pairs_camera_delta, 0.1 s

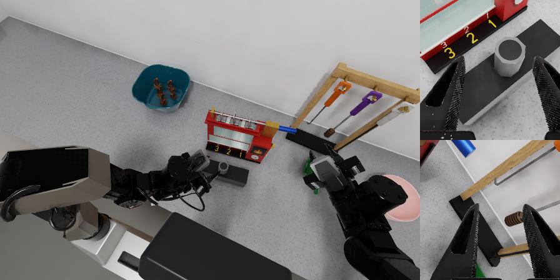R 294 29 527, -4 -73 68, 73 -49 -48, 39. L 5 80 609, 70 -25 67, 57 75 -33, 56. Camera 727, 0 -42 -91

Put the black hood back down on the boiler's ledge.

R: position x=+4 y=+12 z=-8 rotation rx=+2.3 ry=-0.2 rz=+8.9 grip=+1 | L: position x=-5 y=+22 z=+14 rotation rx=-3.7 ry=-0.4 rz=+6.6 grip=+1
